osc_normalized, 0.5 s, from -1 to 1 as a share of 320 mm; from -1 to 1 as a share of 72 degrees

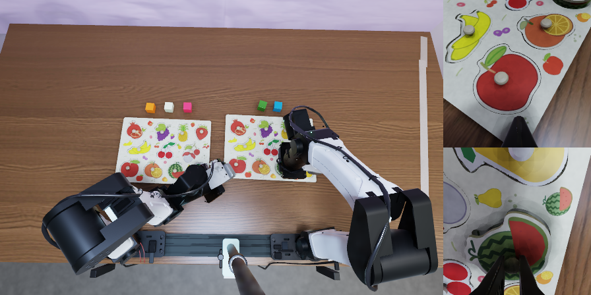R 231 -203 29, 0 2 -100, -100 0 0, 11. L 204 -21 18, 42 -70 -58, -86 -51 0, 0. Camera 60 0 795, 29 -1 -96, 1 -100 1

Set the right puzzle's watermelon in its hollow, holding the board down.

[0.000, 0.000, -0.001, 0.003, 0.001, 0.003, 0.92, 0.000, -0.002, 0.000, -0.005, 0.001, 0.000, 1.00]
